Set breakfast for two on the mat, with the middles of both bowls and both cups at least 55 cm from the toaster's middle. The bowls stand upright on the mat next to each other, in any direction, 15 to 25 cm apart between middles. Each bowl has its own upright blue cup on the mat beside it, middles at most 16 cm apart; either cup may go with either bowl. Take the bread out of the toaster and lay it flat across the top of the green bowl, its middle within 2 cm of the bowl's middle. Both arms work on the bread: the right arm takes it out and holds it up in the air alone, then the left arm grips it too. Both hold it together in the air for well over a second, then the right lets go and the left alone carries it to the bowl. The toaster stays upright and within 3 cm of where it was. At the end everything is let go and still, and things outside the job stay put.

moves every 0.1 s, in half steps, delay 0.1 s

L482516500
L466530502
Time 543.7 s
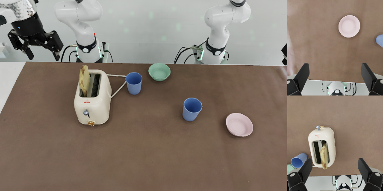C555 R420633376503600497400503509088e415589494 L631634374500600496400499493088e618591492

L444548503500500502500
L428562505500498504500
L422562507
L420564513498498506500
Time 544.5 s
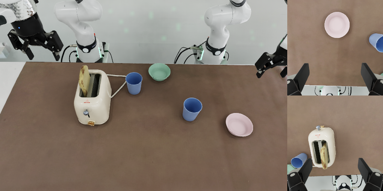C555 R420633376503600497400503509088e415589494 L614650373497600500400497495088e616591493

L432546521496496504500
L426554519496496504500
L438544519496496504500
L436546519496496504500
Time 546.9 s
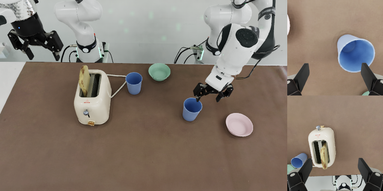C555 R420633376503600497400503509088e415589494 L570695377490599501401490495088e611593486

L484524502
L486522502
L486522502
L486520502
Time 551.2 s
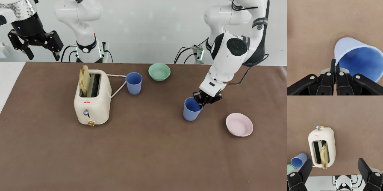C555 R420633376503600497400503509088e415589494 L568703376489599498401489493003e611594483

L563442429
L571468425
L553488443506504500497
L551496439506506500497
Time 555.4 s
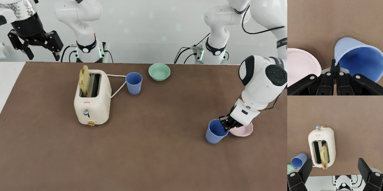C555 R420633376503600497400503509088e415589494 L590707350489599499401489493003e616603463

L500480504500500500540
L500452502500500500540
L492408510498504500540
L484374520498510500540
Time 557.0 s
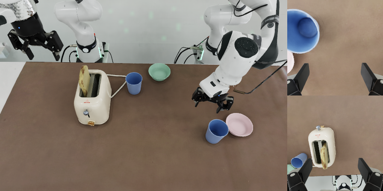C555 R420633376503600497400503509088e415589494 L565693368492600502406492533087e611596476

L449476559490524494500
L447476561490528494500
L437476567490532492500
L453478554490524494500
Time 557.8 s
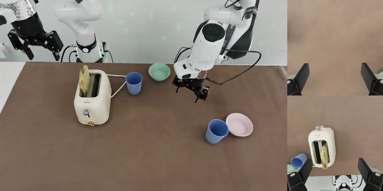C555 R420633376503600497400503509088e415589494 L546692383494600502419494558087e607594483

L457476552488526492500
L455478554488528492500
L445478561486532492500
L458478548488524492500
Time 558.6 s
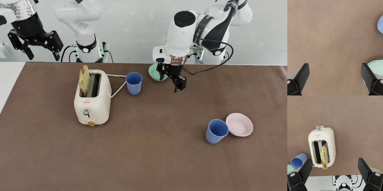C555 R420633376503600497400503509088e415589494 L529692397496600500436497577087e604593487

L456478548486526492500
L452476548486528492500
L445476555486532492500
L456476542488524494500
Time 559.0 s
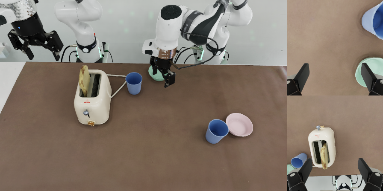C555 R420633376503600497400503509088e415589494 L519691405498600498449500586087e603593488

L452476542488526494500
L448476543488528494500
L436476549488532494500
L446476537488524494500
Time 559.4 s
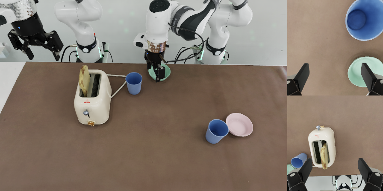C555 R420633376503600497400503509088e415589494 L512691412499600497460503592087e601593490

L440476539490526494500
L434478539490528496500
L424480545492532494500
L438482535494524496500
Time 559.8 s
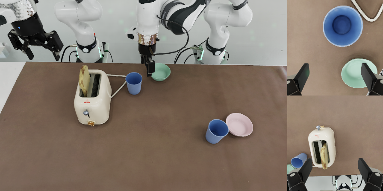C555 R420633376503600497400503509088e415589494 L504690419500600493473506596087e600594490

L440498531494522496500
L448510525494522494500
L450518525494522494500
L450518523494520496500
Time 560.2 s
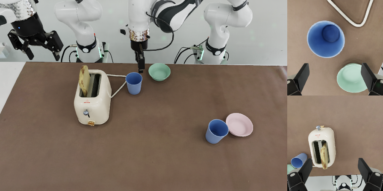C555 R420633376503600497400503509088e415589494 L496692425500600492485508599087e597595488

L460506512494514498500
L472506502494508500500
L480504494494504500500
L486506492494502500500
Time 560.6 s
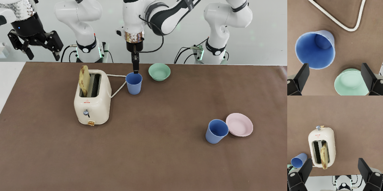C555 R420633376503600497400503509088e415589494 L492697428501600493492507599087e595596484

L486506492492502500500
L488506494492502500500
L488506494492500500500
L490506496492500500500
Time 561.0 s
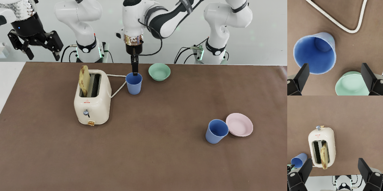C555 R420633376503600497400503509088e415589494 L491700427501600493494507600087e594597482

L492504496492500500500
L492498498492498498500
L494494498492498498500
L494490498492498498500
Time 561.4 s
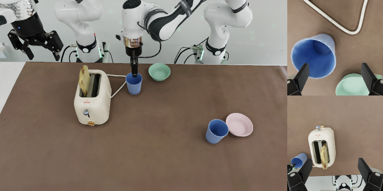C555 R420633376503600497400503509088e415589494 L491701427501600493494507600087e594598480

L494488498492498500500
L494488496490498500500
L496488498492496500500
L498488498494496500500
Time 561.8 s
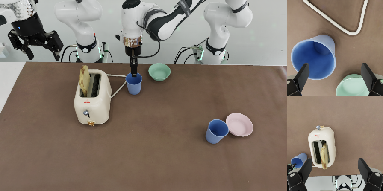C555 R420633376503600497400503509088e415589494 L490702427501600492495508600087e594598480

L502488498
L504490496
L506492496
L504494498
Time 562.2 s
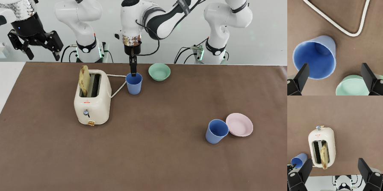C555 R420633376503600497400503509088e415589494 L489700427501599490493510599087e593598481

L504498500
L504502502
L504504504
L504504504
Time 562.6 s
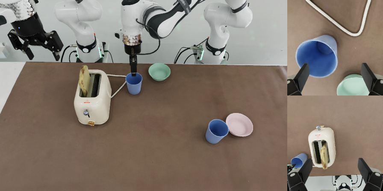C555 R420633376503600497400503509088e415589494 L490700426500599489493511599087e594598482

L504504504
L504504504
L504504504
L502502502
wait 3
L500530498500500500460
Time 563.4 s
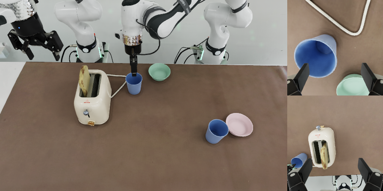C555 R420633376503600497400503509088e415589494 L490700427501599489493511599087e594598481

L500560496500500500460
L498558496500500500460
L490548496502500502460
L484532496502502502460
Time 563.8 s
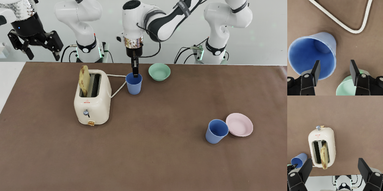C555 R420633376503600497400503509088e415589494 L492705427502599489493511599050e593598481

L482518494500502504460
L482512494500500504467
L482510494500500504483
L484510494500500504493
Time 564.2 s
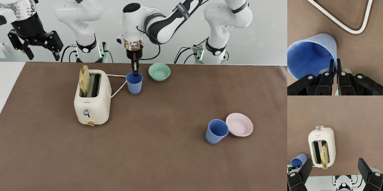C555 R420633376503600497400503509088e415589494 L492707427503599490493510599005e593598480

L484510494
L484510494
L488486496
L490464498
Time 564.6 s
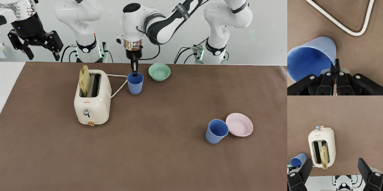C555 R420633376503600497400503509088e415589494 L491707426501599489493511599003e593598480

L506424500502496500497
L522388504502494500497
L556390513502486498497
L588404517502482498497
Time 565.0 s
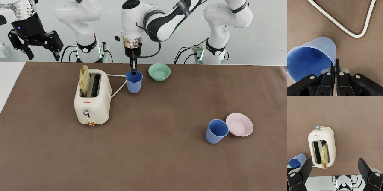C555 R420633376503600497400503509088e415589494 L490701425500599489490511599003e594598482

L610428523500480496497
L600456523500486496497
L606476525500484496497
L610488527502482496497
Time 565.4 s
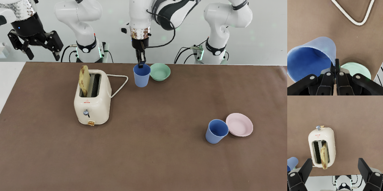C555 R420633376503600497400503509088e415589494 L501690426501599489478511597003e600593494

L618492527502480498497
L602492521502484498497
L604488523500484500497
L604488525498482500497
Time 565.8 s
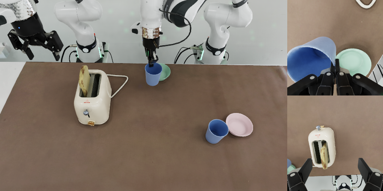C555 R420633376503600497400503509088e415589494 L514691428504599491468510594003e604591504

L612490527498478500497
L596490523498484500497
L598490525498482500497
L600490525500480500497
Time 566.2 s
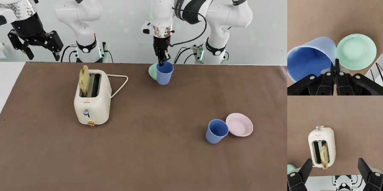C555 R420633376503600497400503509088e415589494 L526691429505599490458511590003e608591514

L610492527500476502497
L594492527500482500497
L598492529500480500497
L600490533500478500497
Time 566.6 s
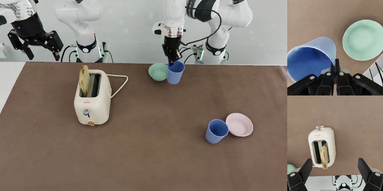C555 R420633376503600497400503509088e415589494 L537691430506599491449511585003e611592521

L608492535502476500497
L592492531500480500497
L592492533500478502497
L596492535500476502497
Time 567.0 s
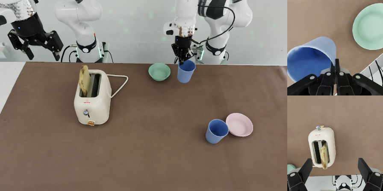C555 R420633376503600497400503509088e415589494 L549690431507599491441511580003e615593530

L604492537500472502497
L588492533500478502497
L588492535500476502497
L592494535500476502497
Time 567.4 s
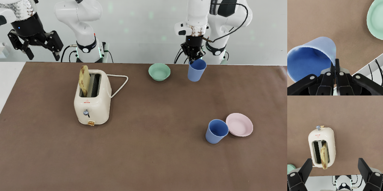C555 R420633376503600497400503509088e415589494 L563690433508599492431511572003e618597539

L600494537500472502497
L584494533500478502497
L586494533500478500497
L590494535498476500497
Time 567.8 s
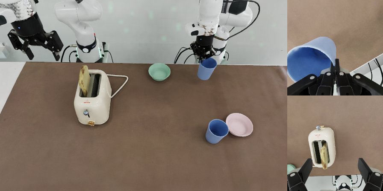C555 R420633376503600497400503509088e415589494 L574690434508599494424510564003e619600545

L600494535498474500497
L586494531498478500497
L588504531498478498497
L590516531498478498497
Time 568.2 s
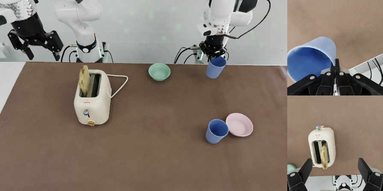C555 R420633376503600497400503509088e415589494 L585690436508600495417509555003e620603551

L592524531498478496497
L576540529498482496497
L554548525496488496497
L536550518496492498497
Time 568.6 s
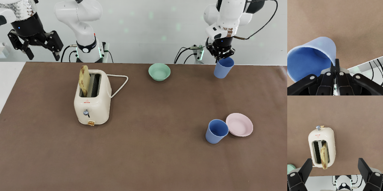C555 R420633376503600497400503509088e415589494 L596695438508600497412509547003e619606555

L526542514494494498497
L520534510494496498497
L516528508494498498497
L512524506
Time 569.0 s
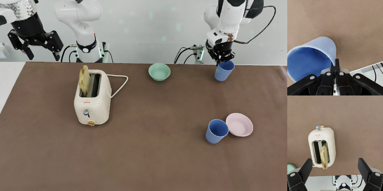C555 R420633376503600497400503509088e415589494 L599701439509600497411509545003e618606556

L510520506
L508520506
L506520506
L506520506
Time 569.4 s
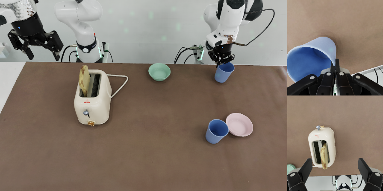C555 R420633376503600497400503509088e415589494 L600705439509600496411509545003e618606556

L504518506
L502512506
L502508506
L500506504
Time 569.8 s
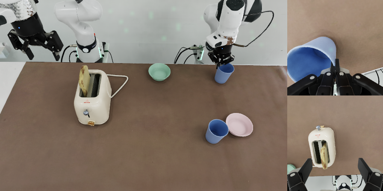C555 R420633376503600497400503509088e415589494 L600707440509600496411510544003e618606556

L500504504
L500504504
L500504504
hold
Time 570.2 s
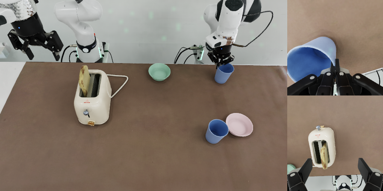C555 R420633376503600497400503509088e415589494 L600707440510599495411511545003e618606556

hold
hold
hold
hold
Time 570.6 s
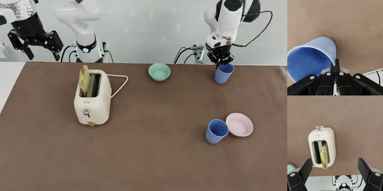C555 R420633376503600497400503509088e415589494 L600707440510599495411511544003e617607556

hold
L502500502500500502540
L502500504500500502540
L500478504500500500540
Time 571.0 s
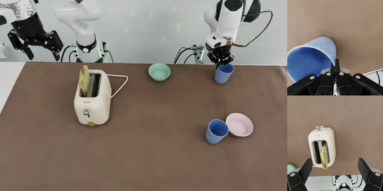C555 R420633376503600497400503509088e415589494 L600707440510599495411511544010e617607556

L498454504500502500540
L482420502502502502540
L468390504504502506540
L440408499508502514532
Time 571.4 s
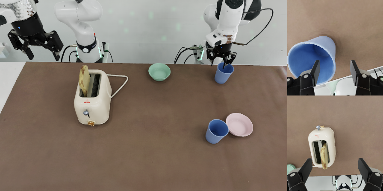C555 R420633376503600497400503509088e415589494 L599703440509599495410510543062e617608558

L420438495512502522519
L406472495516502526506
L398498493520504526500
L394510489524506526500
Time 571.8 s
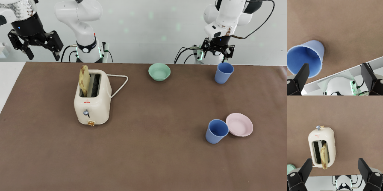C555 R420633376503600497400503509088e415589494 L589694440499600496409501542087e618608557

L392516481524506528500
L418512481520504520500
L418514477518504520500
L412512477518504524500
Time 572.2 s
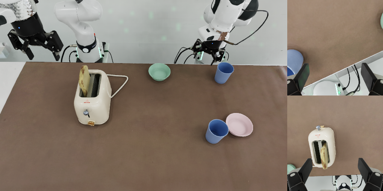C555 R420633376503600497400503509088e415589494 L575697439486599504411486543087e619601547

L400512477518504528500
L422510481516504520500
L420512479516506520500
L414514475516506522500
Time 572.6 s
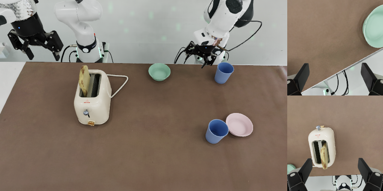C555 R420633376503600497400503509088e415589494 L563699438475596510413474541087e620596538

L400516473518506526500
L422514477516506520500
L426526479514506518500
L430534483512504516500
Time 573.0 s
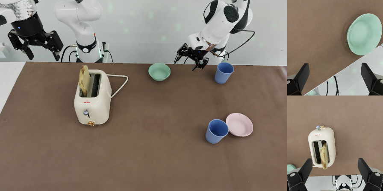C555 R420633376503600497400503509088e415589494 L552701436465593515416462540087e619593529

L432538485512504514500
L438536489510504512500
L450528487508506510500
L460526488506506506500
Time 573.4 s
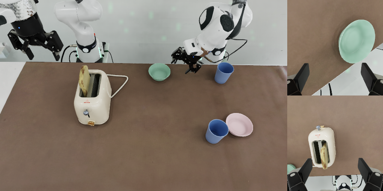C555 R420633376503600497400503509088e415589494 L545706436460590518419456538087e617591521

L466524490506504504500
L470522490504504504500
L470522492504504504500
L472522492504504504500
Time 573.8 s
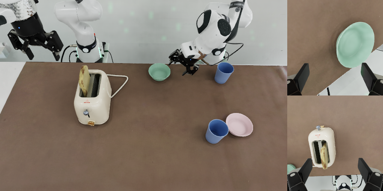C555 R420633376503600497400503509088e415589494 L543708436459589519419455538087e616591518

L472524494504504502500
L472526494504506502500
L474524494504506502500
L478518492502504502500
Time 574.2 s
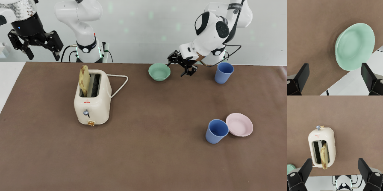C555 R420633376503600497400503509088e415589494 L541711437458589519420454538087e615590515

L480514490
L482510492
L482508492
L484508494504506502500
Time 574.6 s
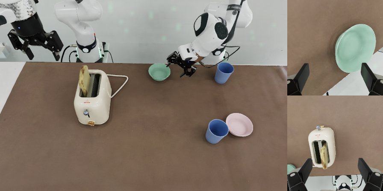C555 R420633376503600497400503509088e415589494 L541711437458589519420454538087e615590514

L484506492
L488506492
L494502492
L500500496
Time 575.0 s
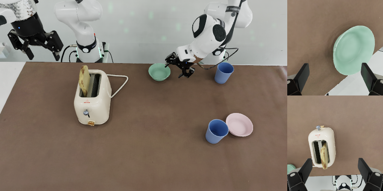C555 R420633376503600497400503509088e415589494 L539712436458588521421453539087e614590511

hold
L504496502
L504494506
L504494506
